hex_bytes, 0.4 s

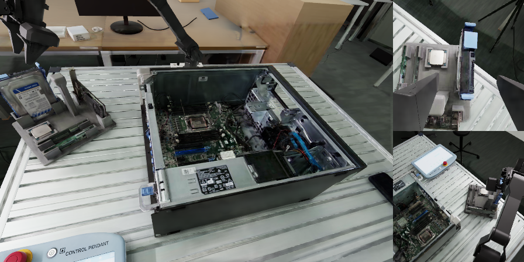R -405 282 465, -32 86 -39, -77 0 64, 65. Camera 483, 9 74 67, 99 -13 0

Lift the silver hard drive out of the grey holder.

7938169A781774F81A6ED
